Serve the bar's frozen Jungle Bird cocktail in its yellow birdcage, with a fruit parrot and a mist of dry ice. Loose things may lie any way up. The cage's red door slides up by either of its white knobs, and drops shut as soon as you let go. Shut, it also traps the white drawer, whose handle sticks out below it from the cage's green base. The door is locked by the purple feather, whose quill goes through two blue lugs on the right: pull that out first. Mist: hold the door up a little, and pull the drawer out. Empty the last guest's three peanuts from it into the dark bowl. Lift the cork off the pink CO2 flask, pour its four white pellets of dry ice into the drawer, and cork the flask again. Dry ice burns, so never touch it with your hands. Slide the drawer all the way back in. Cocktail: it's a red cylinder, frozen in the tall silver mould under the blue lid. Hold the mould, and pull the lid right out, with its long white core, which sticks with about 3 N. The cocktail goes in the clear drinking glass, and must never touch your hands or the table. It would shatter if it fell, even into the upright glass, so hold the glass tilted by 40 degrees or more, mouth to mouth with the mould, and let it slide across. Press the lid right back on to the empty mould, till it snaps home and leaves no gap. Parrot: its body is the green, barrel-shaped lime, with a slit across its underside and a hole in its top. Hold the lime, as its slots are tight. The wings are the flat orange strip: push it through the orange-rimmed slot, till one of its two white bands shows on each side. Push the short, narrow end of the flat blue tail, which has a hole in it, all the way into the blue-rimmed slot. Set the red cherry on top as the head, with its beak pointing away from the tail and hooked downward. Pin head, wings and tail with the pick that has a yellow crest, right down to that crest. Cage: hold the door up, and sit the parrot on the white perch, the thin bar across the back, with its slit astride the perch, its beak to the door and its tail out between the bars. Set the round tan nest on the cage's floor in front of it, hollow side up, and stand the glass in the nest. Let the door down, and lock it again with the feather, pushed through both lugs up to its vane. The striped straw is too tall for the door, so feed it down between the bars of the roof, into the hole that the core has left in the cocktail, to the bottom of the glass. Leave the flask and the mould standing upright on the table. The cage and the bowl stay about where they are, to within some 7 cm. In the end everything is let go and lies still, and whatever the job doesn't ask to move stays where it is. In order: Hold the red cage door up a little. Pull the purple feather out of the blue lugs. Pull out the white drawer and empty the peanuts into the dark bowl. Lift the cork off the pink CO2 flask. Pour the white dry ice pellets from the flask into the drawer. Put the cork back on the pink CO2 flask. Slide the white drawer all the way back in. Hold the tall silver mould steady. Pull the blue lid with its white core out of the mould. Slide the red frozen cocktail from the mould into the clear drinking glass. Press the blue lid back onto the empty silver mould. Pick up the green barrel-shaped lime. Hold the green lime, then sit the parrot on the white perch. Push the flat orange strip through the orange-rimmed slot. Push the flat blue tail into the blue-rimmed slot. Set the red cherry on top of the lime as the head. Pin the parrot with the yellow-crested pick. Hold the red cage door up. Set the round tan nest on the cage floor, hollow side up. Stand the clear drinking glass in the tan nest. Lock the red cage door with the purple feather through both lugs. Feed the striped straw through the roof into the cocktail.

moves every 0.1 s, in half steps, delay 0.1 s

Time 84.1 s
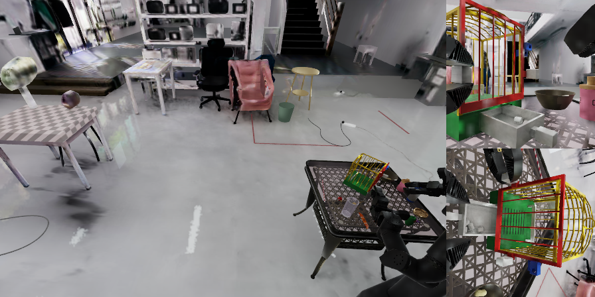C537 R770738465444556561574499568044e864715377 L735743473535500594500600500022e684716339

R494578485
R497562484498502499500
R499548491499502502500
R498544493
R498542493500502500500e491500482
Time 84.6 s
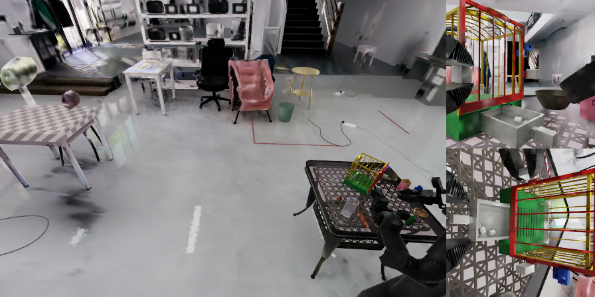C537 R769752464445554563575500566044e868712373 L735743473535500594500600500022e684716339

R498532495e489502482
R497528490497502501500
R499522496
R499518496
R499516497500502500500
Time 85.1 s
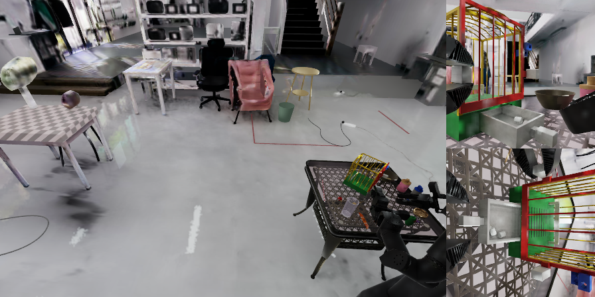C537 R769758463445554564576500565044e867712371 L735743473535500594500600500022e684716339

R497514497
R499516496
R501514498501502503500
R499510496
R500508494
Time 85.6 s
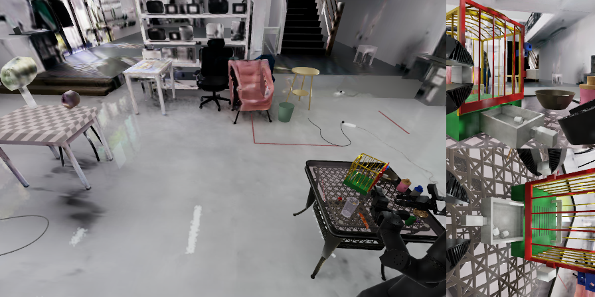C537 R769760464446552566577500564044e866713370 L735743473535500594500600500022e684716339

hold
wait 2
R492508510
R485514518498500499500
R482512521
R485510518
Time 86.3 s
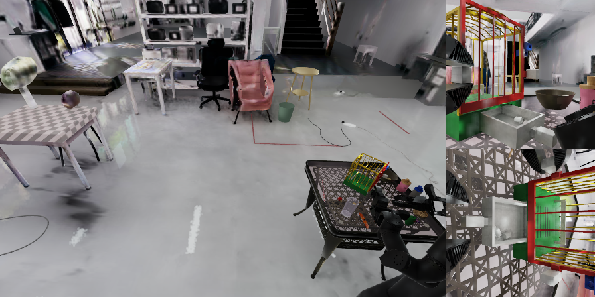C537 R767763465446553565577500564044e864714371 L735743473535500594500600500022e684716339

R489508513
R490506511
R490504509
R493506508
R493506508
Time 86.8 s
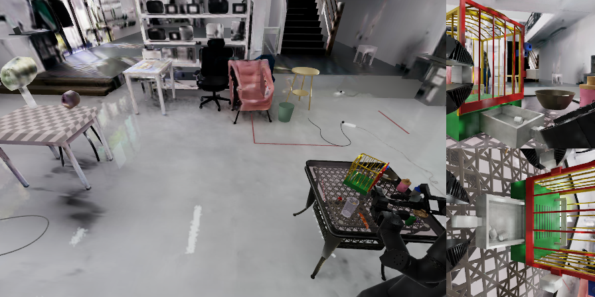C537 R765765468446553565577500564044e861716374 L735743473535500594500600500022e684716339

R492506510
R493502508
R496500505501500498460
R497498501501500498460
R497498501500500500467
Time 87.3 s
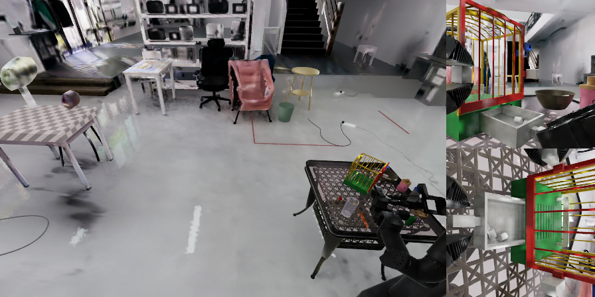C537 R764766470446554565577500564016e859717375 L735743473535500594500600500022e684716339

R497498501500500500485
R497498501500500500485
R497498501500500500485
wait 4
R494494506496500499490
R489490513493500495490
R481490523495498496490
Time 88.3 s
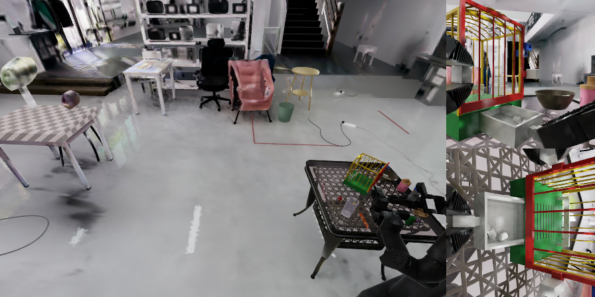C537 R762766471448557564577500564016e857719378 L735743473535500594500600500022e684716339

R475492529
R471494534
R468496538
R468498538
R469498536
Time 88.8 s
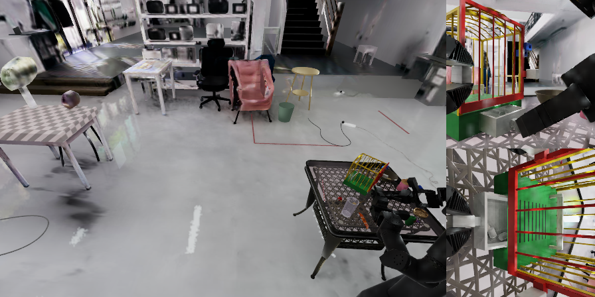C537 R756765478448558563577500564016e851722385 L735743473535500594500600500022e684716339

R475498529e481506542
R479498524e490502541
R482498521
R485498518
R490498509
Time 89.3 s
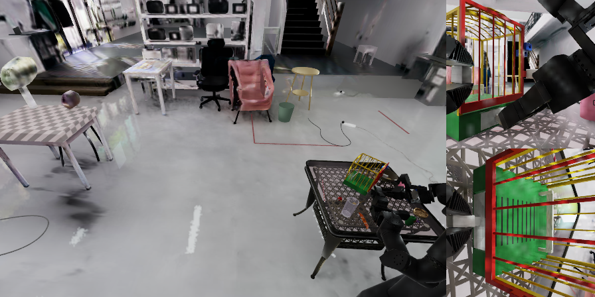C537 R750765485448558563577500564016e846723393 L735743473535500594500600500022e684716339

R496498505 L503506499
Re509496518 L503512499
Re512496519 L503514499
R501498504 L504510499
L505510498
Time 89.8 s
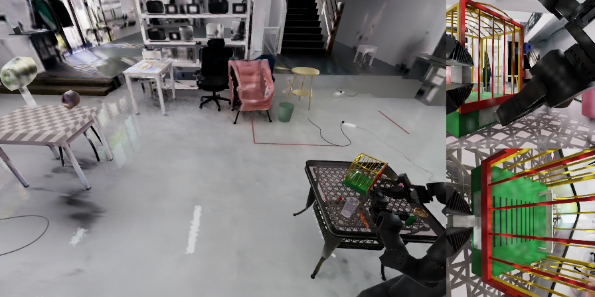C537 R750765485447558563577500564016e847723396 L734745473535500594500600500022e684716339

L505514498
L505512498
L505506498
Re507498511 L505502498
Re505498510 L505502498
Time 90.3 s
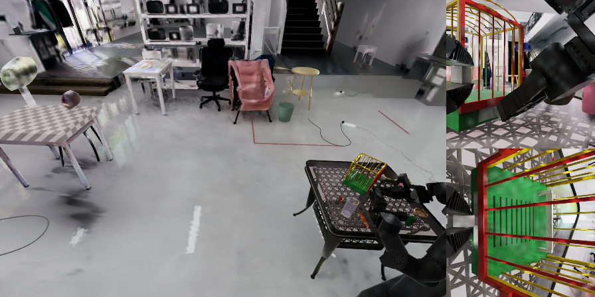C537 R750765485447558562577500564016e847723396 L734747473534500594500600500022e685717340

L504502499
L504502499
L504502499
L505500498
L505500498
L503502499
L503502499
L504500499
L504500499
L505500498
R500500500498502499525 L503500497498500499525
R500500500498502499525 L503500499498500499525
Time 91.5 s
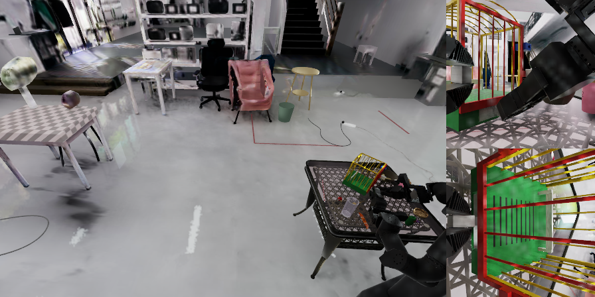C537 R750765486448558563577500564017e848723397 L735747473535500594500600500023e685717340

R501502498500500500521 L501502498500500500521
R500506494498498499508 L496500501500498500508
R501508492 L495500502
R501508492 L495500502
R501508492 L495500502
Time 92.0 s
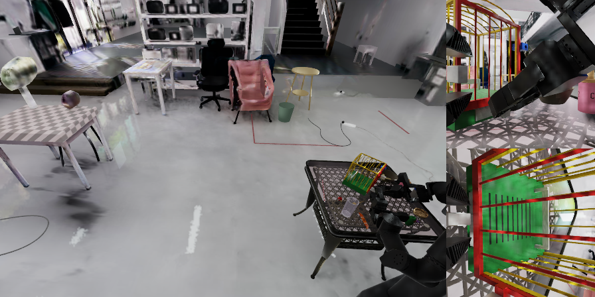C537 R750764487448557564577500564039e847723397 L736747472535500593500600500045e685717340

R501508492 L495500502
R515490474 L493500502
R531472454 L493500502
R526480462 L495500502
R525490458501496503500 L495500502
R533494442503492503500 L495500502
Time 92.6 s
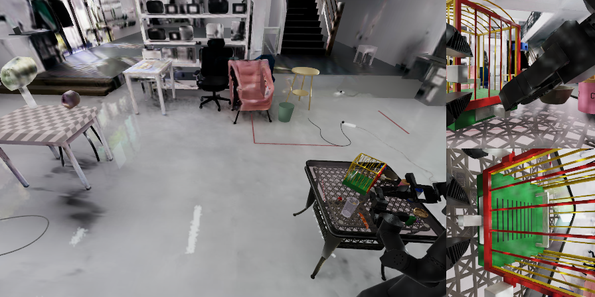C537 R755759480447556563576500564039e855720391 L736747472535501594500600499045e685717340

R536498434501490503500 L495500502
R537498437502490505530 L495500502
R544502439502490505530 L496500501
R548508434501490503522
R532506456499494502508
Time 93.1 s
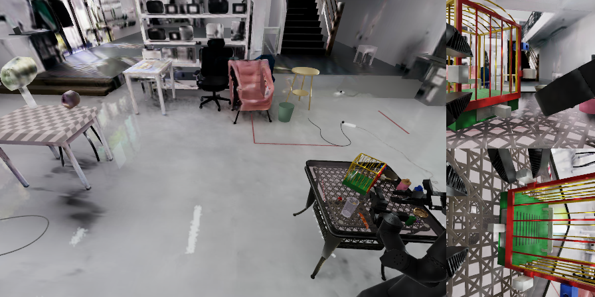C537 R764757467439551561571500570065e870712383 L735747473535501594500600499045e685717340

R537508460499494502500
R552504459501494503500
R563512452500494500500e552440459
R543508466499496502500e532458469
R547508468499496502500
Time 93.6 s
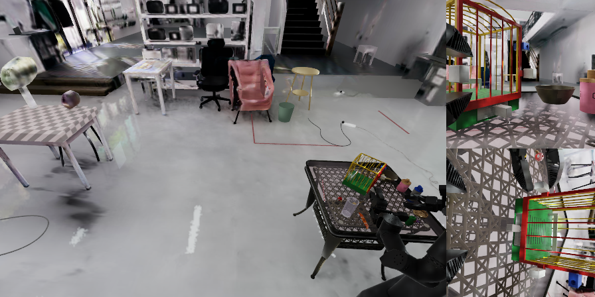C537 R775757458435548559567501574069e883700376 L735747473535501594500600499045e685717340

R559508463501492503500
R569514458500492500500
R548514472
R550512483500496500500e516466484
R563506488502492505500e520458486
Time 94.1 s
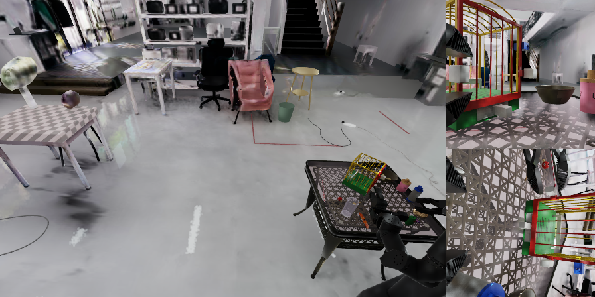C537 R788756451430544557563501577069e891688373 L735747473535501594500600499045e685717340

R580512488501492503500
R552512490
R549512504500494500500
R559506514502490505500
R567510521503490503500e503494503
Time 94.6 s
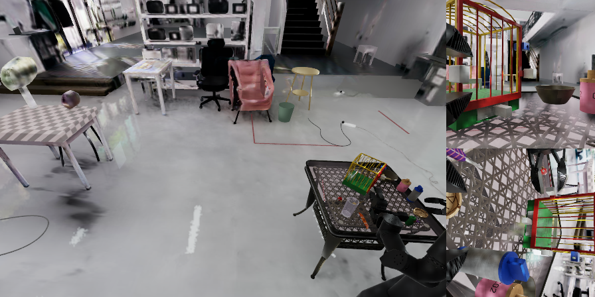C537 R801756451424539552557501582069e895681372 L735747473535501594500600499045e685717340

R541510510e499500496
R520508522502498501500
R507504528503494503500
R506504532503494503500
R504504525501494503500
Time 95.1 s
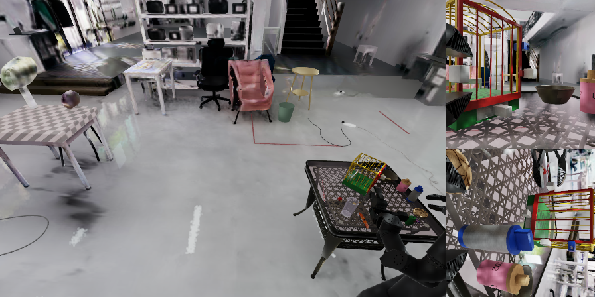C537 R809757457420535549552500586069e895682374 L735747473535501594500600499045e685717340

R504504520501496503500
R503504516501496503500
R502504511
R503504510
R501504509499498502500
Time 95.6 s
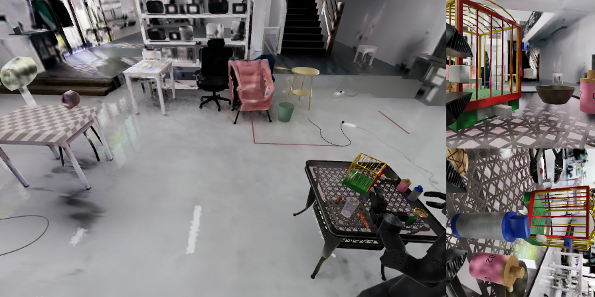C537 R809757463418532547549499587069e894685378 L735747473535501594500600499045e685717340

R501506509
R504506508499498502500
R502504501
R501504498
R499504497
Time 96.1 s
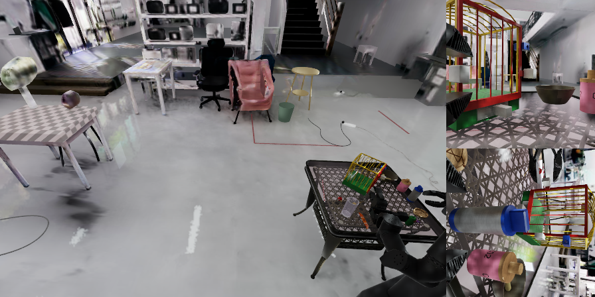C537 R810757465416531545547499588069e893687379 L735747473535501594500600499045e685717340

R499504497
R501504496
R501504496
R501504496
R501506496
R501506496
R499504496
R499504496
R499504496
R499504496
R484510505498502499500
R469514510498504499500
R466508512
R473506510499502502500
R480506510
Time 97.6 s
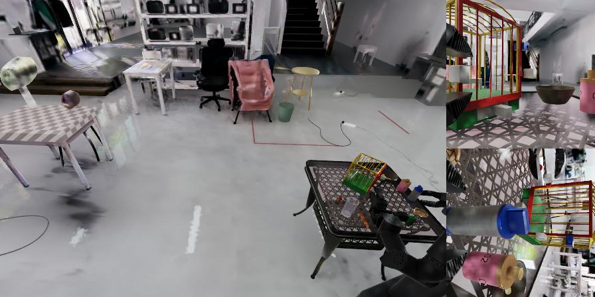C537 R804759467417531547549499587069e891691380 L735747473535501594500600499045e685717340

R483508507
R487506506
R490506503
R490506503
R488508504
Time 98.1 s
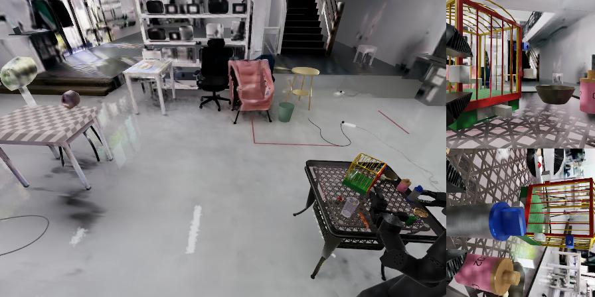C537 R801760469417531547549500587069e889694381 L735747473535501594500600499045e685717340

R490508505
R495506502
R498504499500502500460
R501504498500502500460
R499504496498500499460
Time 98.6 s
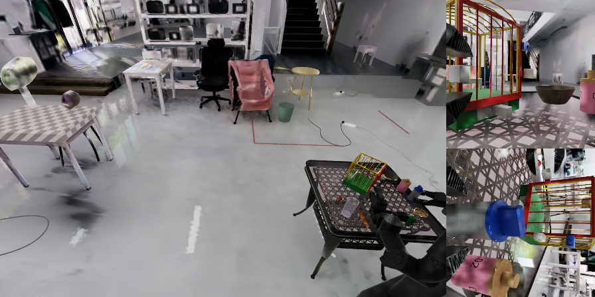C537 R799760470418531548550499587051e888695382 L735747473535501594500600499045e685717340

R501504496498500499460
R501504496498500499460
R501504496498500499460
R501504496498500499460
R501504496
R501504496
R501504498
R501504498
R501504498
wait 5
R501480498 L492500480
R501458498 L483498458499502502500
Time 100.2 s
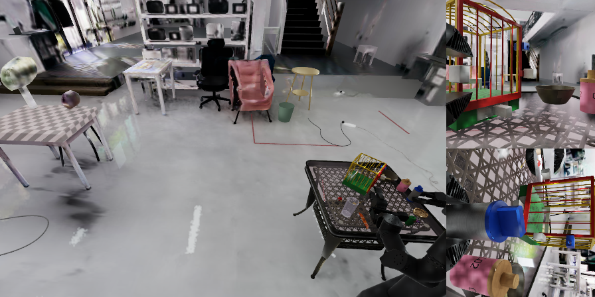C537 R799760469418531548550500587041e889694382 L735747472535500594500600499045e684716339

R487452502498498495490 L481494457497506509500
R472454503494496487490 L483484469494512517500
R456458500489492482490 L484474480492516525500
R444462497486490478490 L486470485490518530500
R439462500485490476490 L493468489490520530500
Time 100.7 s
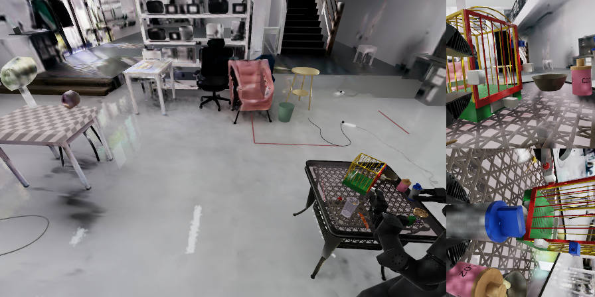C537 R795755468423548541548503587041e894686389 L730745464542512590485599494045e673707335

R438460502487490476490 L499466491491520531500
R438460502486490478490e475530567 L505462498491520531494
R438462502486490478490e456552574 L513464498491520531494
R456464510497494490490 L521462501491520531494
R476470513506496502490 L528464503491520531500
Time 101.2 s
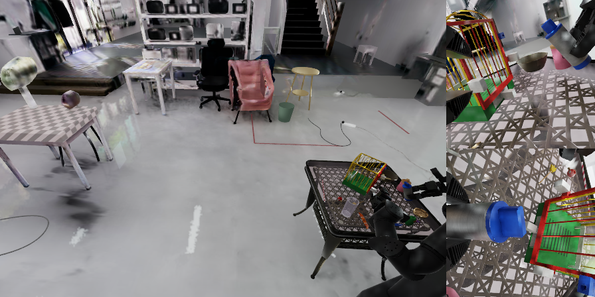C537 R783751466434571526544507590041e891689405 L731738461550536579456589488040e661697340

R492488506 L538460507492520529500
R492490504 L544462507492520529500
R494488506 L556460511492520529500
R494488506 L561460515492520529500
R494488504 L568458517495520528500
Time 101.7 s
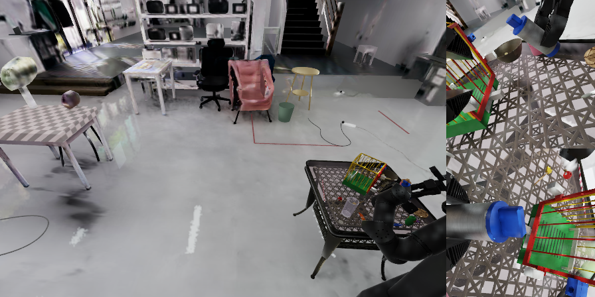C537 R782750467434571526543506590041e890690407 L741731461549559564431571488038e660699355

R494488504 L567462519495520526500
R494488504 L550474515496514518500
R494488504 L547478516496512518500
R494488504 L557482513493512521500
R497492503 L562476515496512518500
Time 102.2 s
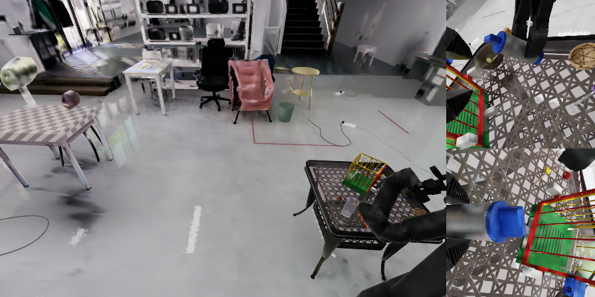C537 R782749467434570527543506590041e890690407 L757724465543574553415553495038e669704380

R497496503 L535486510499508510500
L526490509499508508500
L526492509496506511500
L533488509497506509500
L525490508499506508500
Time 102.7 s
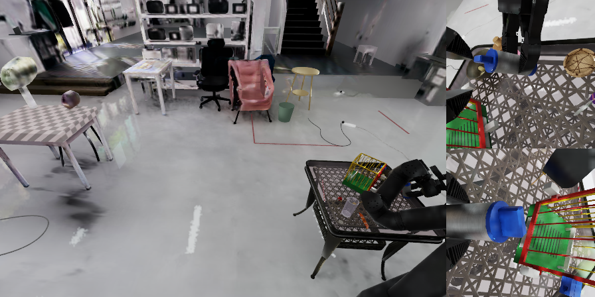C537 R781749467434570527543506590041e890690407 L765722466539578548411546498038e677703393

L519492507500504506500
L515494505498504506500
L513496505498504506500
L511496506
L512496502499502504500
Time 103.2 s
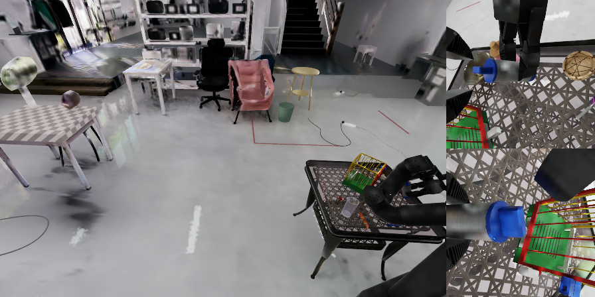C537 R781749467433570527543506590041e890690407 L769720467537581546409541501038e681701400

L511496504498502506500
L509496505
L505498504
hold
hold
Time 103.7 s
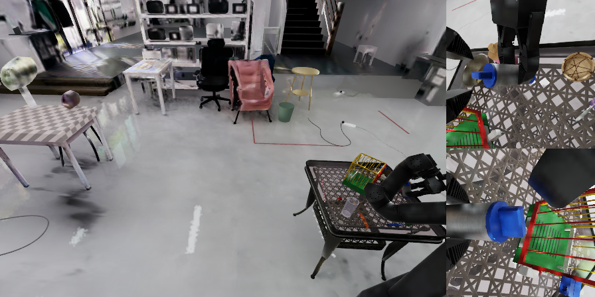C537 R781749467433570527543506590041e890690407 L771720468536582544408539501038e684701403

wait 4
L506516508501502498500
L510530514
L509532510499504497500
L511526506
L506522508
L507520505
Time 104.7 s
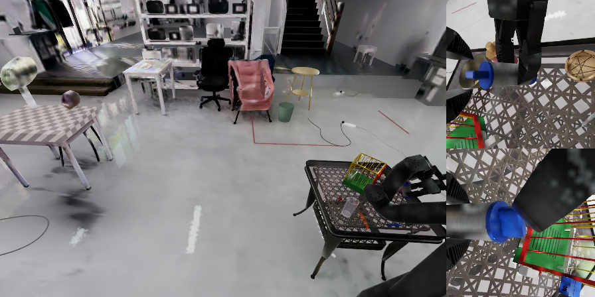C537 R781749467433570527543506590041e890690407 L773726472537581544409540503038e685701403

L506516502
L508514501
L508514503
L508514503
L508514503
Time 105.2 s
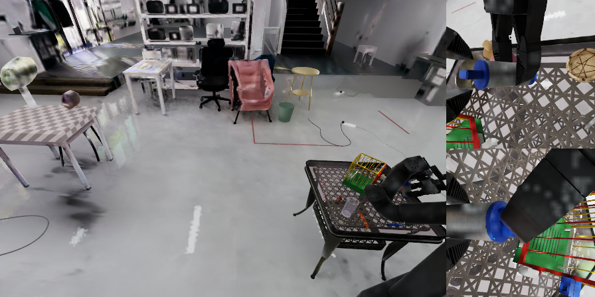C537 R781749467433570527543506590041e890690407 L774728473537581544409540503038e686702403

L506510500500502500462
L503506497500502500462e493494502
L501502496500500500474e493494502
L498500499500500500490
L501498498500500500490
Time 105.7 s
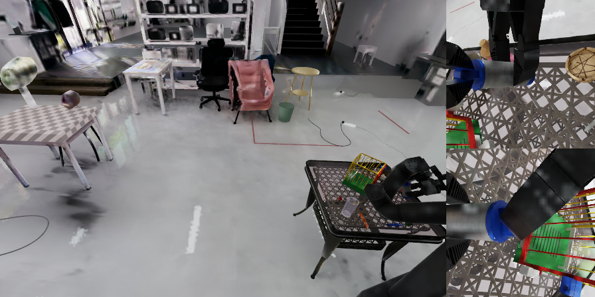C537 R781749468434570527543506590041e890690407 L775730473537582544408540503012e686701404

L500498500500500500490
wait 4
L497492501
L493486502
L489472509
R504504499 L485460512
R504504501 L477446517
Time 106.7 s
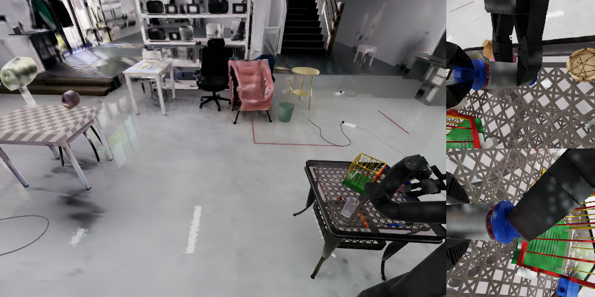C537 R781749467433570527543506590041e890690407 L774725474538582544409540503012e684698405

L473442518
L471434522
L471436522
L471436522
L469436521
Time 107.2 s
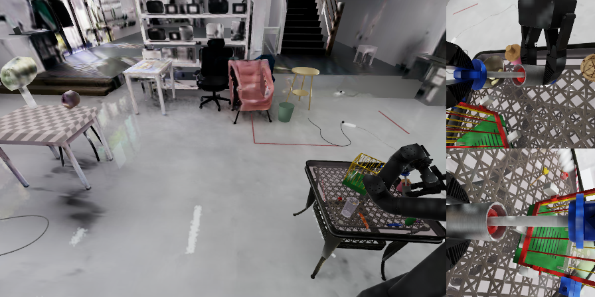C537 R781749467433570527543506590041e890690407 L767710478538582543409540503012e682692410

L480462514
L491488507
hold
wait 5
L469502498494490494490
L441504494487480487490
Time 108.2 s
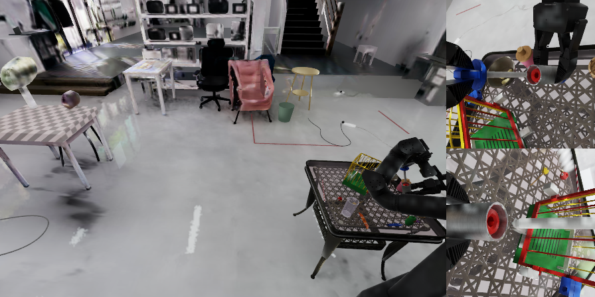C537 R781749467433570527543506590041e890690407 L764705480538582544409541502012e680688410

L442504495489480490490
L446502492489482490490
L438502489488478485490
L443502493491480489490
L448504492489482488490e464496462
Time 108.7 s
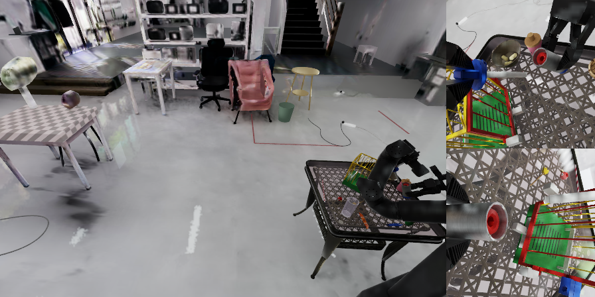C537 R781749467433570527543506590041e890690407 L747706478538582542415549480012e671691401

L439504492486478487490e462494457
L444504496489480490490
L449506493489480488490
L441508492488476485490
L453506496491482490490
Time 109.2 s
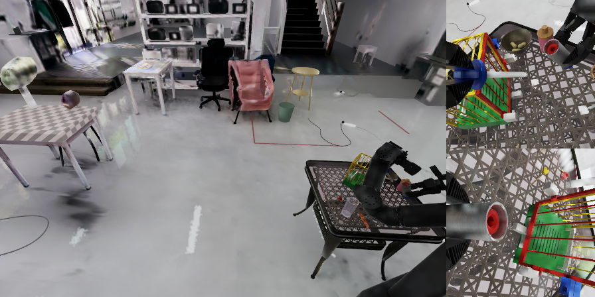C537 R781749467433570527543506590041e890690407 L733708477539583540426554459012e663690391

L455508495489482490490
L442514495484474484490
L454512497489480490490
L456514498489480490490
L446518498486474485490
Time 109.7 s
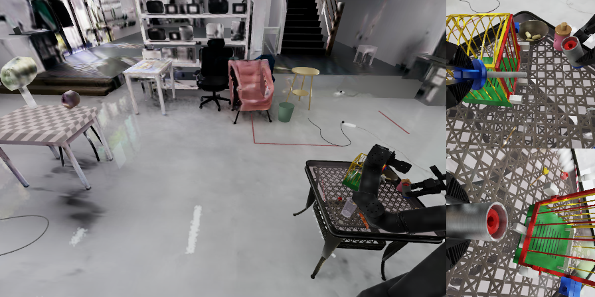C537 R781749467433570527543506590041e890690407 L720711475540583538441555441012e659690382

L435524499485470482490
L439528498483470481490
L441532499482468483490
L443532499482468483490
L449534501482470483490
